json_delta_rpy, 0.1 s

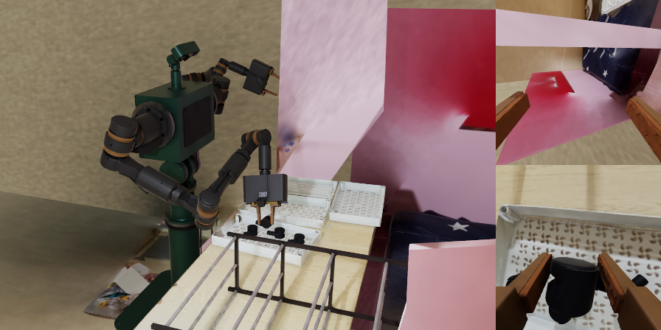R 458 -294 92, 17 -45 -88, -99 -5 -16, 35. L 254 497 373, 94 1 -35, -35 2 -94, 72. Camera 897 -1678 814, -32 88 -34, 94 34 0

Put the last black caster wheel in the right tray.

{"right": {"position": {"x": -0.2, "y": 1.1, "z": -6.2}, "grip": 0.31}, "left": {"grip": 0.99}}
